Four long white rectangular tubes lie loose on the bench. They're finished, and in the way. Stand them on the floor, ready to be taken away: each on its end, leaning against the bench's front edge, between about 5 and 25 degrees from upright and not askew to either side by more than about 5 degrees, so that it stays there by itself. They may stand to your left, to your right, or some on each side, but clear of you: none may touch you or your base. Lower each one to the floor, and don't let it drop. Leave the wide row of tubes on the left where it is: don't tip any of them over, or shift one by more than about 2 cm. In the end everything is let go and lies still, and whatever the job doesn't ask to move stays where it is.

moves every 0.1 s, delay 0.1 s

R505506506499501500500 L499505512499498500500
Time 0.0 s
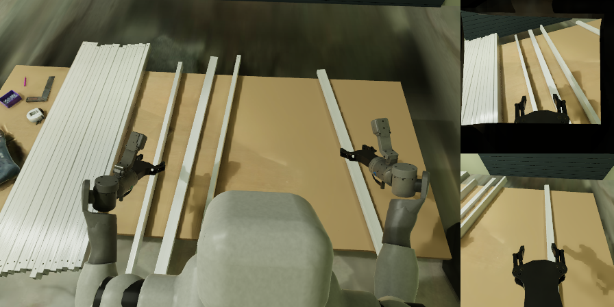C556 R603725405485560579599503516072e594708279 L435724395526560576594503466072e418711271

R510512512497501499500 L497510524498497500500
R512517516497501499500 L499514531497496500500
R513517517497502499500 L498515533496496500500
R511517514496502499500 L500513529497497499500
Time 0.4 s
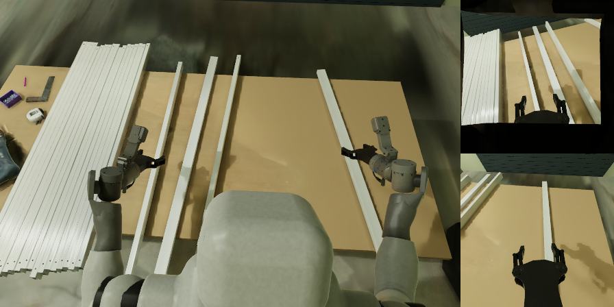C556 R607731409487563577599502514072e595707283 L433729404521562575596503471072e420712279

R509516514497501499500 L498514529497496500500
R510519514497502498500 L499518530496495500500
R510518512497502499500 L501516527497496499500
R506519511497501500500 L500518526497496499500
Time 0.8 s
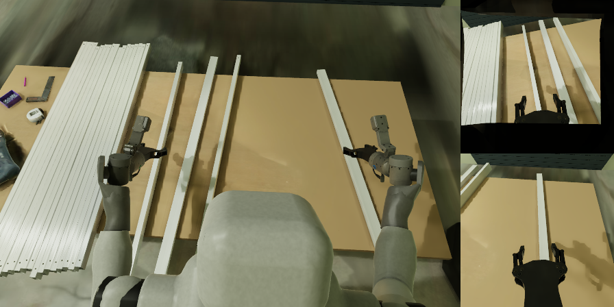C556 R611738414491567574599501512072e595704289 L432735415516566573597501477072e424711291

R507521510496501499500 L499521525496495500500
R505520509496501499500 L501519523496495500500
R502510507 L502510514498498500500
R501509505499501500500 L501510510498498500500
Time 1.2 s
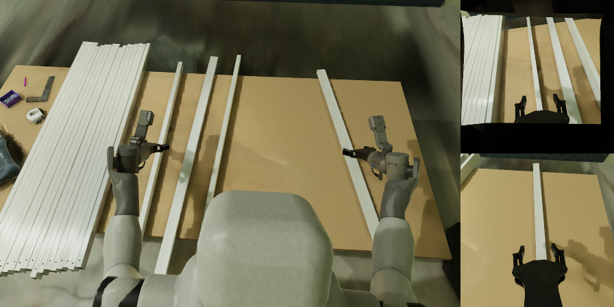C556 R614746418492571570599501510072e595702295 L431743424511570571599501483072e429710300

R502510504 L500512510498497500500
R501511504498501499500 L502512510498498499500
R501508503 L502509508499498500500
R499506503 L501508506499498500500
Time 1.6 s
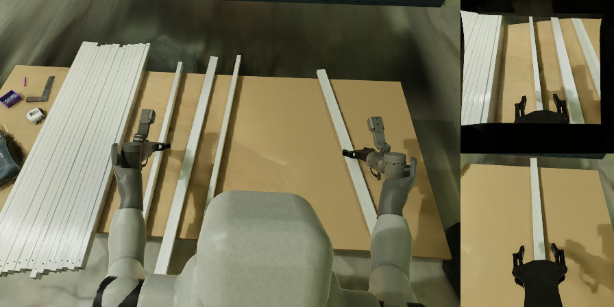C556 R615750419494572569600500508072e594701297 L431747428509571569599500487072e431709304

R501506503 L503507505
R500505503499500500500 L501505505499499500500
R500504502 L501505505
R500504502 L502505505499499500500
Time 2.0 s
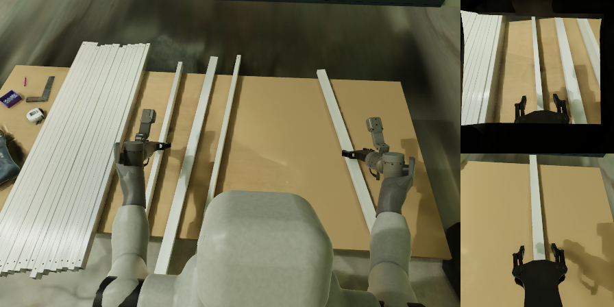C556 R616752420494572569600500508072e594700298 L431750430507572569599500489072e433709306

R500505502499501500500 L501505504
R499502502 L502502502
R498500501
hold
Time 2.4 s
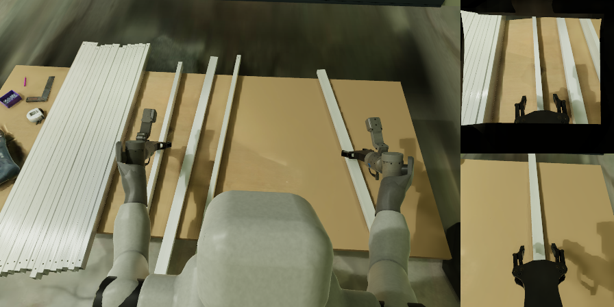C556 R616753420495573568600500507072e593700299 L431751431507573568600500490072e434708308

hold
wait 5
R501513505 L500512504500500500481
R502526509 L500525507500500500481
R501527506 L500528503499500500488
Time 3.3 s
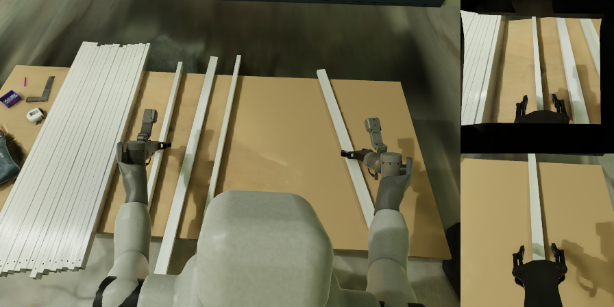C556 R616755421495573568600500507072e593700300 L431752432507572569599500490066e434708308

R501521503 L500522501
R501510501500500500460 L500511500499500500460
R500504500500500500460 L500504500499500500460
R500500500500500500460 L499500501500500500460
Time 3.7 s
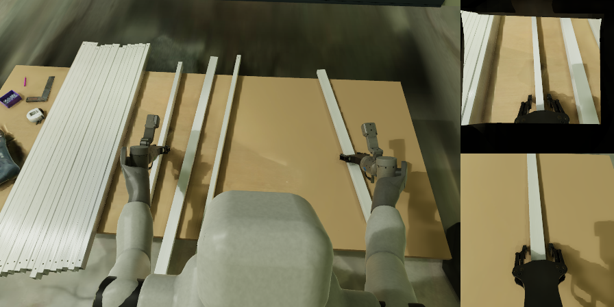C556 R617764423495573568600500507051e592697304 L431761433507573568599500490032e435708309

R500500500500500500460 L499500500500500500477
R500500500500500500464 L500500499500500500483
R500500500500500500464 L500500499500500500483
R500500500500500500464 L499500500500500500483
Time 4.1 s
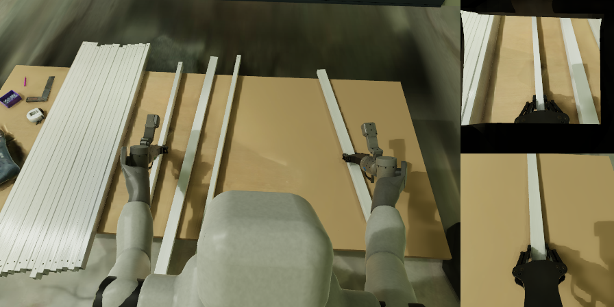C556 R617764423495573568600500507036e592697304 L431761433507573568599500490018e435708309

R501496491 L496496492
R502491481500501500490 L493491484
R505493471500502500490 L487492475
R506495465501503500490 L484494471
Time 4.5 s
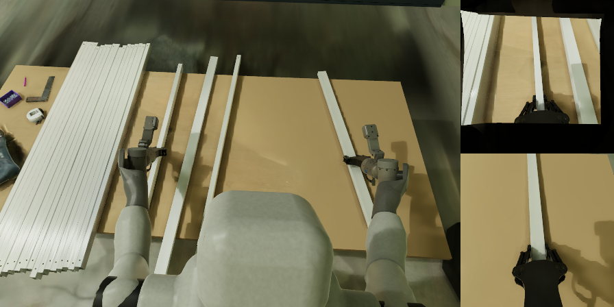C556 R616762418495574568600500507036e592701298 L430759428507573568599500489018e434710305

R505498467 L485498472
R506499466500502499490 L485498472
R506498465500503500490 L485497470
R506499467 L485498471
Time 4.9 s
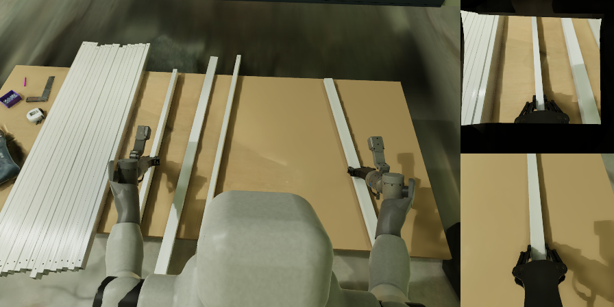C556 R617761404498573568600500503036e592708284 L425759417507573568599500489018e430713294

R505500467501502500490 L485499471500499500490
R505499464501502499490 L485499469
R505500466500503500490 L485498471
R504500467 L485498471
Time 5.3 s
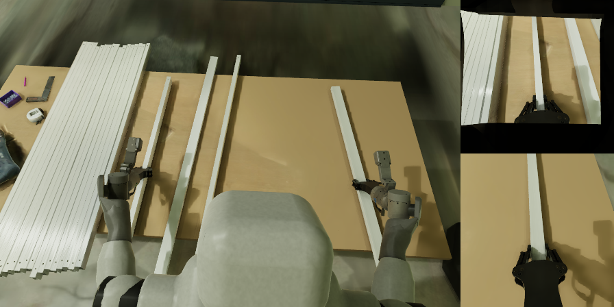C556 R619761392500573568600500501036e591711272 L420759407507573568599500490018e427714284

R504499465500503500490 L485498470
R504500467 L485499472
R504500467500502500490 L485499472
R505499465501503500490 L484498470
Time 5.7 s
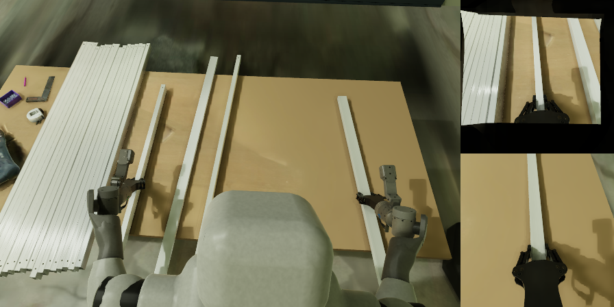C556 R620761379502574568600500497036e589712260 L415759395507574567599500490018e424714273

R504499467 L485498471
R503501466500502500490 L485499471
R504501464500502500490 L485500470
R504502467500502500490 L485501471
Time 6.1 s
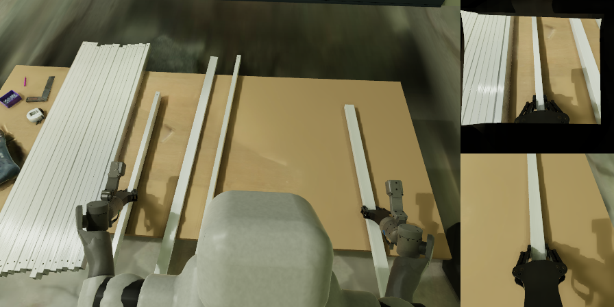C556 R621761364504573568600500494036e585711247 L409759382507573568599500490018e422712261

R503504476 L489504479
R502506483500502500490 L493506486
R501504491500501500527 L496504493500499500527
R501501497501500500527 L497501497500499500527
